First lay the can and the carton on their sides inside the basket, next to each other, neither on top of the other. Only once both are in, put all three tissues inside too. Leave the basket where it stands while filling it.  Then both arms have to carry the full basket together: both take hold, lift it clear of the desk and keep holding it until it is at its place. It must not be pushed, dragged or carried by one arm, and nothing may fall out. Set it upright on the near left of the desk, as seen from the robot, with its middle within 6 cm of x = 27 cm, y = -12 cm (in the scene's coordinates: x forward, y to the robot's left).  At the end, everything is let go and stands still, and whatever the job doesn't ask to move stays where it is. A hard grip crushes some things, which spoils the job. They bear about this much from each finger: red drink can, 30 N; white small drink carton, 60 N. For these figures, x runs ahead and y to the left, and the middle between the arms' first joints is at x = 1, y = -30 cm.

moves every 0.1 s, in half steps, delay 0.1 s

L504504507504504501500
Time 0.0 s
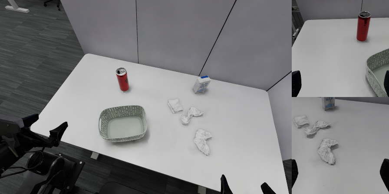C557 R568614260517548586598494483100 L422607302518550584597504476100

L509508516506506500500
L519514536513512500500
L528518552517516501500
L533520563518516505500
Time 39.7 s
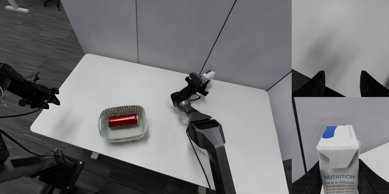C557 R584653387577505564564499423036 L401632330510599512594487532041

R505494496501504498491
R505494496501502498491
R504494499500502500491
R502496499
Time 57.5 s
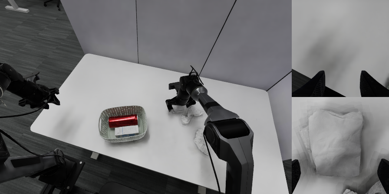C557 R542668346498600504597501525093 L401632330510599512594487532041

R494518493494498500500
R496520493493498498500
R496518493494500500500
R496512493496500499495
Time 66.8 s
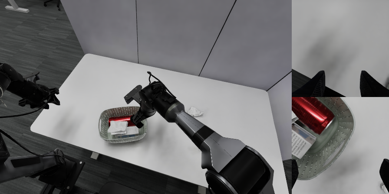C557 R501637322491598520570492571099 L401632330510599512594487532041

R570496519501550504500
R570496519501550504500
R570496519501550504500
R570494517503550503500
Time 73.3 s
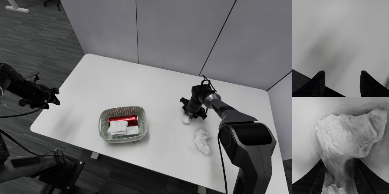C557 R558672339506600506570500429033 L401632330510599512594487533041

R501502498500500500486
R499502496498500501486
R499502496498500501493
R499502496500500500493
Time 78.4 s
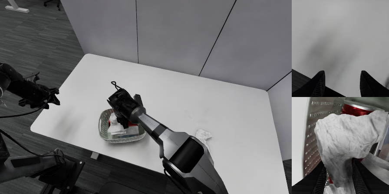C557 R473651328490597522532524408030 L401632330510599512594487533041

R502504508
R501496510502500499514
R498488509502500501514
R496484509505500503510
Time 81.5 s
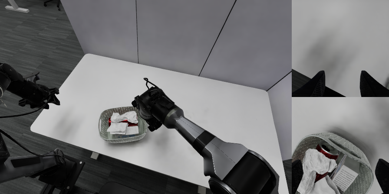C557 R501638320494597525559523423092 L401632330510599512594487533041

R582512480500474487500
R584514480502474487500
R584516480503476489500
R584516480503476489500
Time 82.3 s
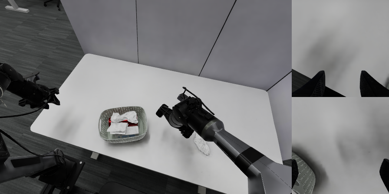C557 R529640314500597525580515441099 L401632330510599512594487533041

R584526480501480489500
R584528480499480490500
R582530480499482488500
R581530478497484488500
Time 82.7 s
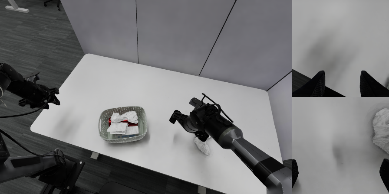C557 R543644310503597525586510450099 L401632330510599512594487533041

R575530480497484490500
R552524487498488492500
R543522490498490494500
R536520489496492495500
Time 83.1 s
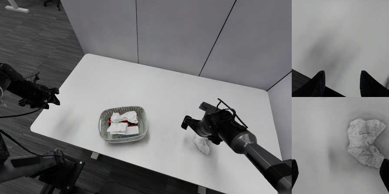C557 R555647307507597523589505456099 L401632330510599512594487533041

R536522489497492497500
R530520489497494497500
R524518491497496497500
R519516492
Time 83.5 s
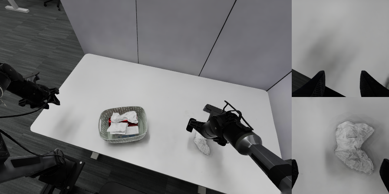C557 R561649306508597522591502459099 L401632330510599512594487533041

R517514493499496498500
R517514493
R515514494498496499500
R515514494
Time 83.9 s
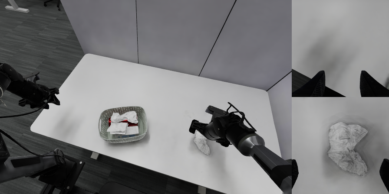C557 R564650305509597522592501460099 L401632330510599512594487533041

R509512495
R505512496
R499510496
R499510496
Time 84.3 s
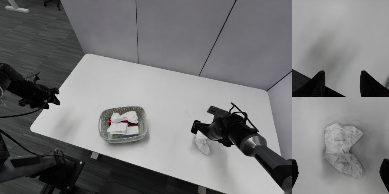C557 R566651305509597521592500461099 L401632330510599512594487533041

R497510497
R497510497
R497510497
R497508497
R499506498
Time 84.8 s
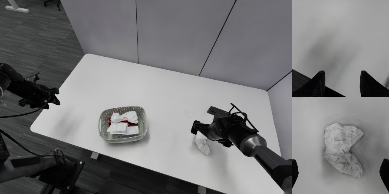C557 R565651304509597522592500461099 L401632330510599512594487533041

R499504498
hold
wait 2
R500510500496500501493
R499520502492500502493
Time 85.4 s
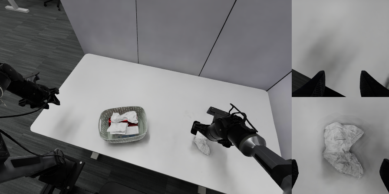C557 R565652304509597521592500461098 L401632330510599512594487533041

R499542504485500506490
R498554509481500508494
R500538513487500506500
R500534513493500506500
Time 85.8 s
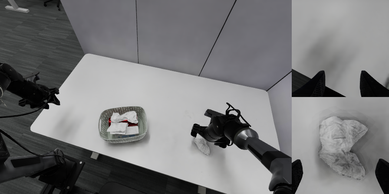C557 R565660303506599511592499461088 L401632330510599512594487533041

R500532515495500506500
R500524513
R500522513
R500518513
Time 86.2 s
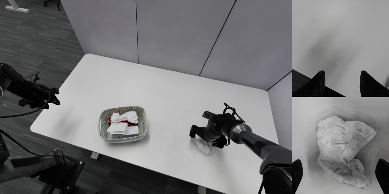C557 R565666303503600506592499461088 L401632330510599512594487533041

R500520513502502499500
R500512508
R501510504
R501510504
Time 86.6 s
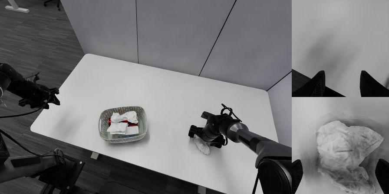C557 R565669304503600506592500461088 L401632330510599512594487533041

R501514504
R501518502
R502518499
R502510499500500500493
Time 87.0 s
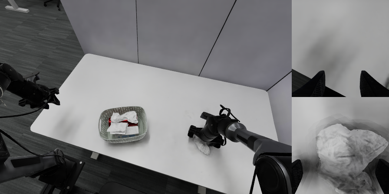C557 R565671305503600507592500460088 L401632330510599512594487533041

R502504499500500500493
R502502499500500500486
R502502499500500500486
R500502500500500500486
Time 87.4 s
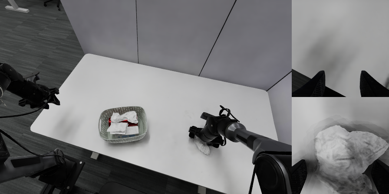C557 R565672305503600507592500460074 L401632330510599512594487533041

R499502498500498500486
R499502498499498498486
R499502498500500500486
R499502498498500501486
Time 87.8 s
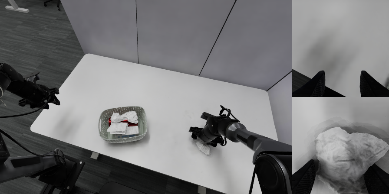C557 R565672305503600507592500460055 L401632330510599512594487533041

R499502498498500501486
R499502498500500500486
R499502498500500500493
R499502498500500500493
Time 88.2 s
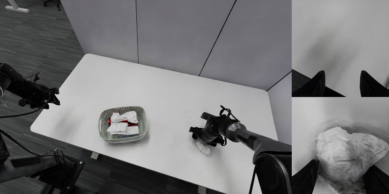C557 R566672305503600507592500460053 L401632330510599512594487533041

R498502499498500501493
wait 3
R492488500502494499490
R485474500504488499490
R468444503510474499490
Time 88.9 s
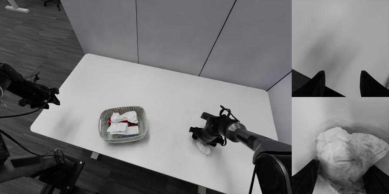C557 R565672305503600507592500461052 L401632330510599512594487533041

R456414505516464497490
R444398508520456498490
R440398507518454499490
R435408506516452497490
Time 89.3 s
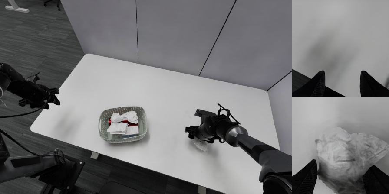C557 R557661306501599516598502481052 L401632330510599512594487533041

R432414509514452498490
R427422513512452499490
R423428516512452499490
R446444514508468500490
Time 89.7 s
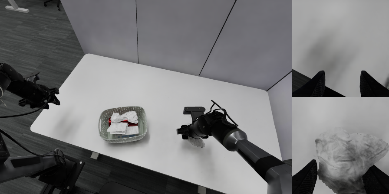C557 R546651306497598519600501508052 L401632330510599512594487533041

R445450512508468500490
R434452511506464498490
R446458509506470498490
R440466509504468499490
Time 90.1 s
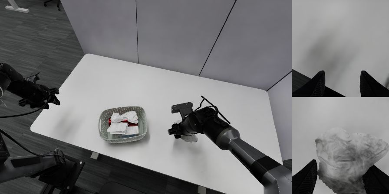C557 R535646307494598521596500528052 L401632330510599512594487533041

R432472509501464498490
R442476509499470498490
R436476508499468498490
R429476508499466498490
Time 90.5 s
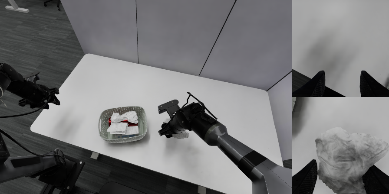C557 R525644308491598519589499545052 L401632330510599512594487533041

R436478508501468498490
R431476508502468499490
R426476509502466499490
R432476509502468499490
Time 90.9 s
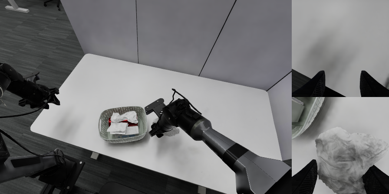C557 R514643309490598516579499561052 L401632330510599512594487533041

R428476509504468499490
R424476510504466499490
R426476509504468499490
R423474508504468501490
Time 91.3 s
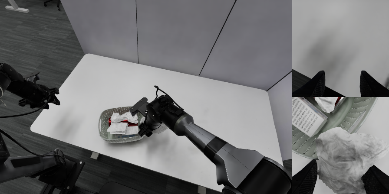C557 R502643310488598514567498575052 L401632330510599512594487533041

R421474508504468501490
R421472508504468501490
R421484508504466501490
R427494507502468499490
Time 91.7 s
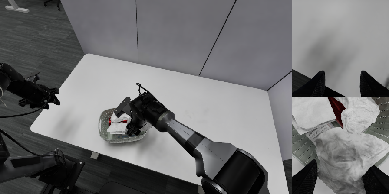C557 R489642311486598512552497586052 L401632330510599512594487533041

R445494506502476499490
R470504503499484496490
R488510503496492495490
R495514504496494495490
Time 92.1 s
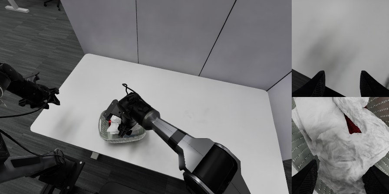C557 R481646312486599509540497592052 L401632330510599512594487533041

R499502502
R501496504500498500490
R501492504500498500490
R503496503
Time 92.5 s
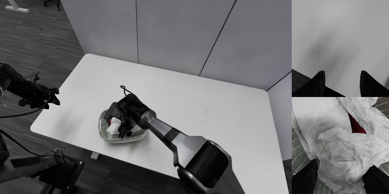C557 R481651311489599506538498592052 L401632330510599512594487533041

R506498505498500499490
R506498505
R507500504498502499490
R506500505
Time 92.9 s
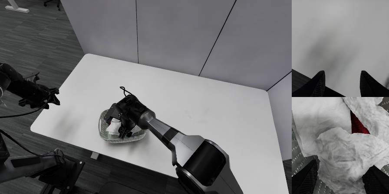C557 R481652311490599505537499593052 L401632330510599512594487533041

R507500504498500499514
R505498503499500498514
R507498502499500498510
R506488505
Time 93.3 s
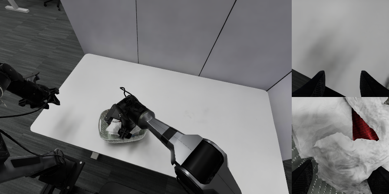C557 R481654311491599504537500593064 L401632330510599512594487533041

R506486505
R504486505
R501488504
R501488504
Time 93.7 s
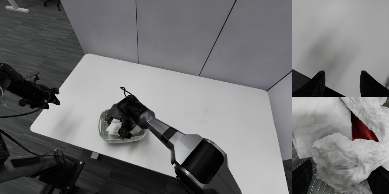C557 R481654311491599504537500593064 L401632330510599512594487533041

R499490504
R499490502
R499490502
R499492502
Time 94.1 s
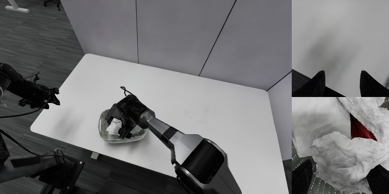C557 R481653311491599504537500593064 L401632330510599512594487533041

R499496502
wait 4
R502486499501500502500 L507502496
R502470499504500505500 L517502493
R508444500509508510500 L536504487498500501500
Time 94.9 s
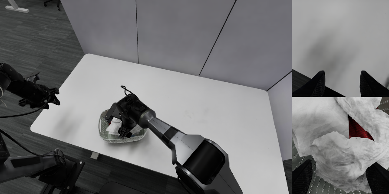C557 R481652312490599505537499593064 L402632330510599512594487532041

R515426502511516516500 L553506480
R515444500508516512500 L543504483
R521462506504528513500 L549506482498502501500
R525478507500538515500 L557506481
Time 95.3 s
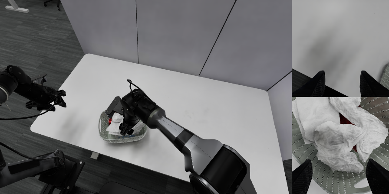C557 R484640312484598511543496590064 L409632327512599510594486532041

R529490508496548514500 L566508477498506501500
R530494510496552514500 L568508476498506501500
R531500512494552514476 L565506479500508500500
R531504512494552514476 L563506480500508500500
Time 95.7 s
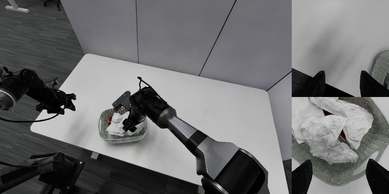C557 R489637314481597515563500577059 L420633323513599507595486529041

R531504512494552514486 L561506480500508500500
R531504512494552514500 L559506481500510500500
R530504510494550514500 L559506481498510501500
R530504510494550516500 L559506481498510501500
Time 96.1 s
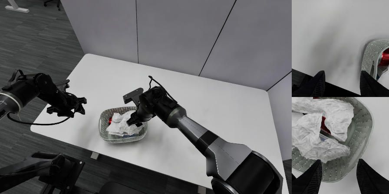C557 R494637316480596518582507557041 L431634320514599505596486523041

R528504511494548516500 L555506482498510501500
R524506510496544514500 L547508484499508502500
R519506509495536512500 L538508489499506502500
R510506505496524507500 L522506496
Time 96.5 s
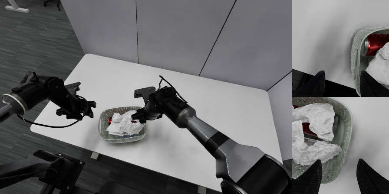C557 R499636318478595521593514534041 L440635317514599502597486518041

R509504504498518507500 L518506497501504502500
R507504502498516507500 L518504499
R507506502498518507500 L518504499501504502500
R507506502498518507500 L518504499
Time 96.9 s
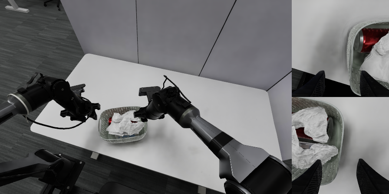C557 R501636319478595522595517525041 L443635315513599500598487516041

R507506502497516505500 L517502501501504502500
R507506502499516504500 L520500503
R507506502499514504500 L518500503
R504506501499510504500 L511500503
